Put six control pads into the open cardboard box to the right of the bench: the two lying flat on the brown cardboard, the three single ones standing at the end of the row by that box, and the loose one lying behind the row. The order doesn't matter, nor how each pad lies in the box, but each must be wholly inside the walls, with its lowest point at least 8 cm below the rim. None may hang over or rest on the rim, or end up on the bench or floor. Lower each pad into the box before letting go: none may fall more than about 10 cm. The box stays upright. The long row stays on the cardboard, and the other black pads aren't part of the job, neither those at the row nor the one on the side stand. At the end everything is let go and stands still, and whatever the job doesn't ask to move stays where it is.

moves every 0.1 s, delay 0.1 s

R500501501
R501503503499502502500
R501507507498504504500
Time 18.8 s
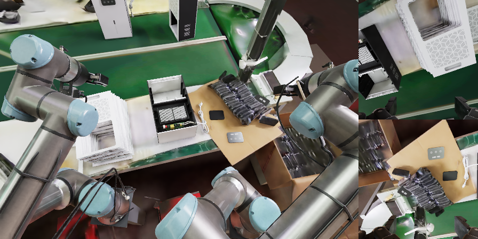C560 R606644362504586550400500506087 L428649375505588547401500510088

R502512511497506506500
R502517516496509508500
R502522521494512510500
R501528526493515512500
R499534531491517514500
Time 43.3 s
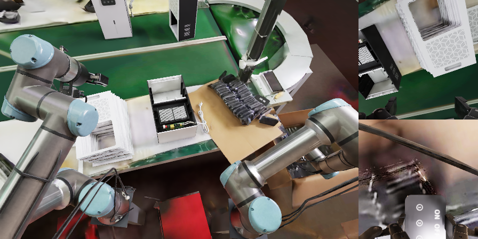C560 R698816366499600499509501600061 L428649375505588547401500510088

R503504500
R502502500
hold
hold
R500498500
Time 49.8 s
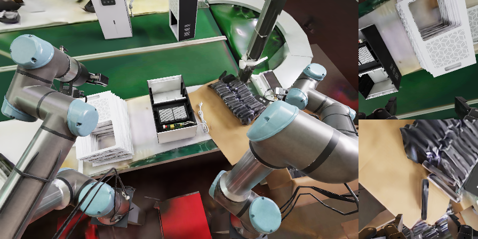C560 R638721388500600500527500596071 L428649375505588547401500510088

hold
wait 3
R502517501500501500500
R506550502500503500500
R507567502500504500500
R507559501500504500500
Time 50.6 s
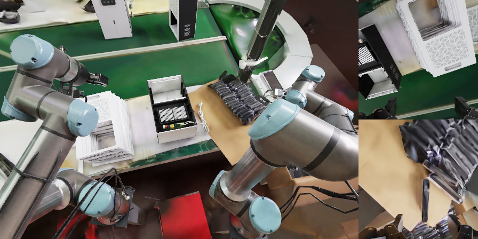C560 R639726388499600500528501596071 L428649375505588547401500510088

R505543500500503500500
R503525499
R502512499
R501506500
R501502500
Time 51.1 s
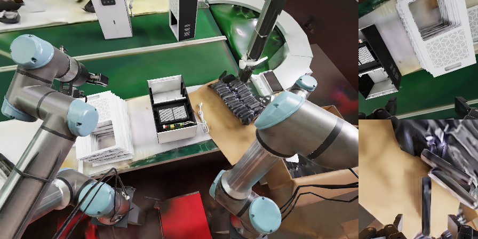C560 R640738388499600499530501595071 L428649375505588547401500510088

hold
hold
hold
hold
R500499500500500500460
R500498500500500500460
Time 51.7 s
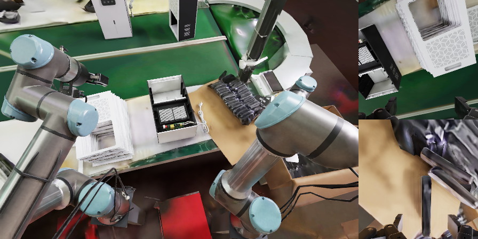C560 R640739388499600500531501595071 L428649375505588547401500510088

R500498500500500500460
hold
R501498501500500500460
R501499501500500500460
R501499501500500500466
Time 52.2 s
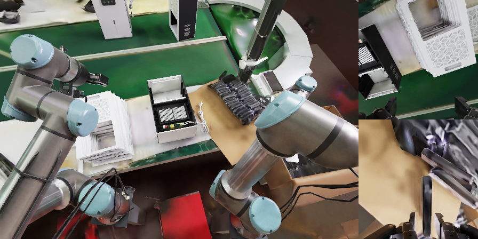C560 R640739387499600499531501595032 L428649375505588547401500510088

R500500500500500500469
R500500500500500500475
R500501500500500500487
R500501500500500500487
R510496501500499500487
R535483504500496500490
R568465506500492500490
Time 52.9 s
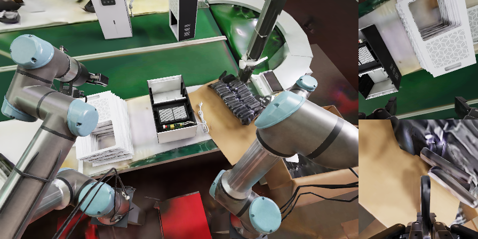C560 R641738388499600499531501595013 L428649375505588547401500510088

R595450503500489500490
R607442499500488500490
R596448495500489500490
R569462494500492500490
R543477494500495500490
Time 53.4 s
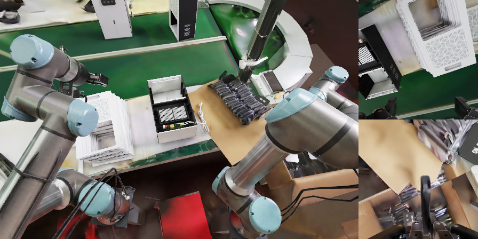C560 R666725389500600500521500598013 L428649375505588547401500510088

R522488496
R510495498
R504498499
hold
hold
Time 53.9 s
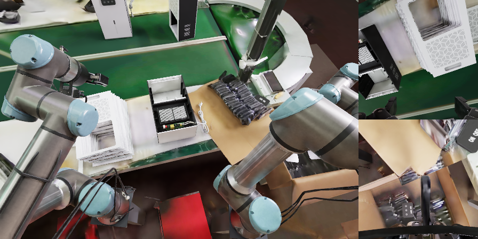C560 R674720387500600500518500598013 L428649375505588547401500510088

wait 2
R504510502
R515535508500497500490
R530572514500493500490
R543615517500488500490
R537602514500489500490
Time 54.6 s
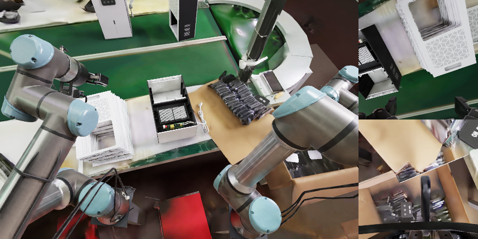C560 R677728389499600500515501599013 L428649375505588547401500510088

R539631511500487500490
R527600507500490500490
R527627502500487499490
R523648495500486499490
R517623494500488499490
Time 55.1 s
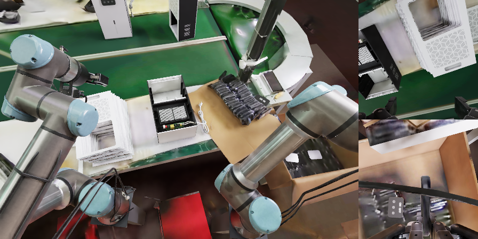C560 R687759392499600499504501600013 L428649375505588547401500510088

R511631487500487500490
R504621484500488500490
R500602484500490500490
R498573487500493500490
R498545491500496500490
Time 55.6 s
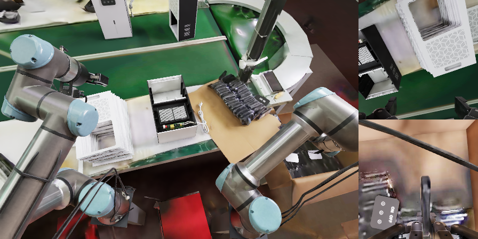C560 R691800389500600499490501599013 L428649375505588547401500510088

R499524495
R499512498
R500505499
R500502500
hold
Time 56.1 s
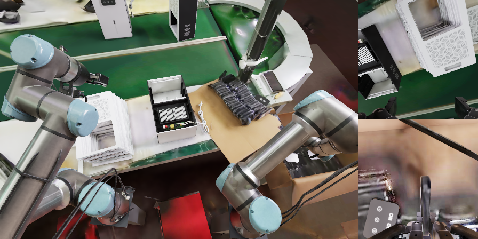C560 R691809387499600499487501599013 L428649375505588547401500510088

hold
hold
hold
R500494500500500500520
R500489500500500500520
R500489500500500500520
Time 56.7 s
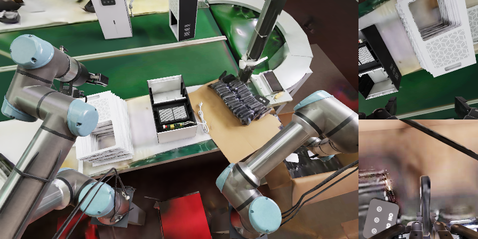C560 R691809387500600499487501599013 L428649375505588547401500510088

R500490500500500500520
R499493500500500500516
R499496500
R500497500
hold
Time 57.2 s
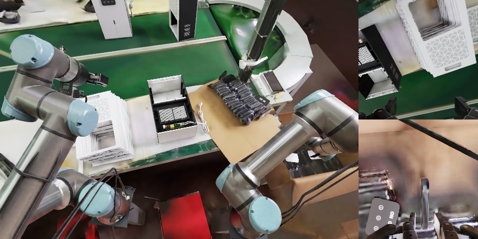C560 R691806387500600499487501599033 L428649375505588547401500510088

hold
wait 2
R498495504500499500500
R495477514500496500500
R487449529500492500500
R477416546500487500500
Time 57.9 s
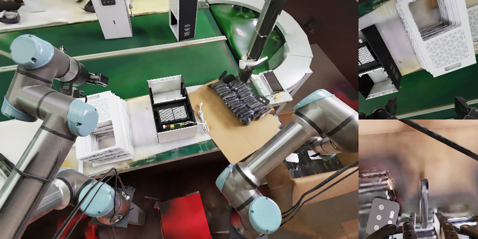C560 R690804388499600499486501599033 L428649375505588547401500510088

R464383558500483500500
R468400548500485500500
R455381550501483500500
R464411536501487500500
R450391537501484500500
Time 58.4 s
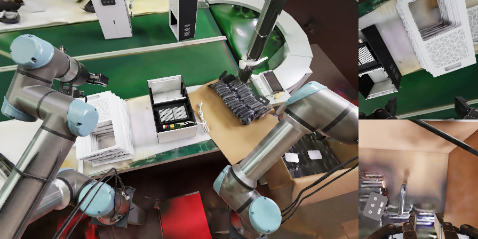C560 R683779401499600499474501596033 L428649375505588547401500510088

R436374535500482500500
R445396527500485500500
R435385523500484499500
R432388516500484499500
R446412510500488499500
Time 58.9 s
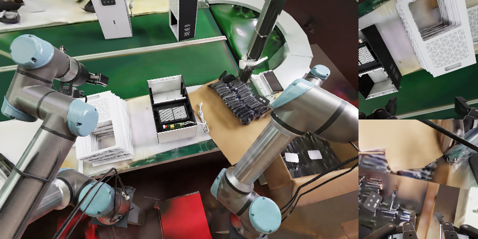C560 R666743412499600499457500590033 L428649375505588547401500510088

R448418506500489500500
R459438502500491500500
R472457501500494500500
R482473501500496500500
R490485501
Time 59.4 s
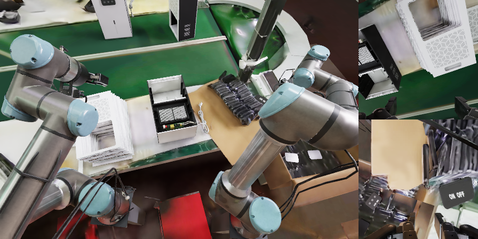C560 R651721413500600499447501585033 L428649375505588547401500510088

R495492501
R498496501
R499497501
hold
hold
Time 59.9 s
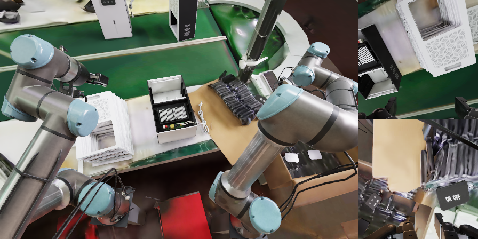C560 R650718414500600499446501584033 L428649375505588547401500510088

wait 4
R495514497502501501500
R483540490505502503500
R469565480507503505500
R465570476508503505500
R471556479506503504500
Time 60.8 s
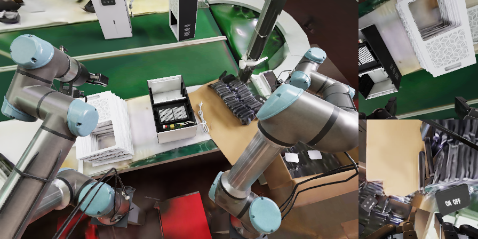C560 R646725412498600502447497585033 L428649375505588547401500510088

R480537485504502503500
R489521490
R494511495
R497505497
R499503498
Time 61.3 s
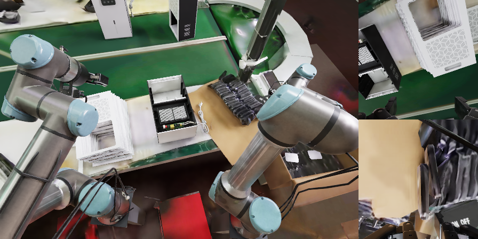C560 R640736408495600507449492585033 L428649375505588547401500510088

R500501498
hold
hold
hold
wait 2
R500499501500500500467
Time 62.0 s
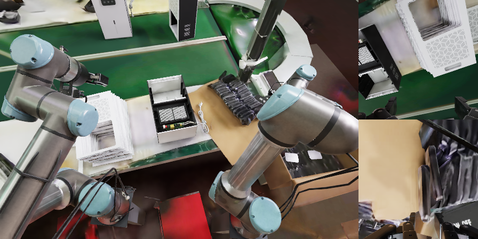C560 R640737408495600507449492586033 L428649375505588547401500510088

R500499501500500499467
R500499501500500499467
hold
R500499501500500500477
R500499501500500500487
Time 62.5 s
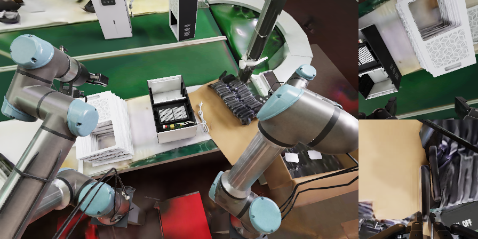C560 R640737407495600507449492586012 L428649375505588547401500510088

R500500501500500500488
R499500500500500500488
R518491498499499499490
R558469492496499497490
R596447483493498496490
R588451483494498496490
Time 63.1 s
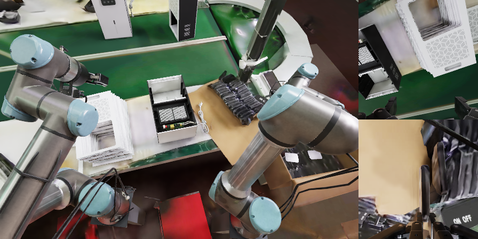C560 R645734407497600506449493585012 L428649375505588547401500510088

R584451480494498497490
R557467483495499498490
R537479488497499499490
R521489492
R511496496
